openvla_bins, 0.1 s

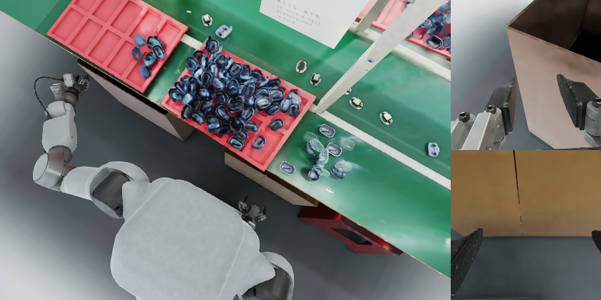R 157 260 1327, 37 -46 81, 85 51 -9, 100. L -702 -363 1289, -7 -69 72, 100 -9 2, 39. Camera 1765, 0 -18 -98

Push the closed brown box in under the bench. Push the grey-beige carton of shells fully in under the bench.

128 128 128 128 128 128 255 128 137 120 128 128 128 203
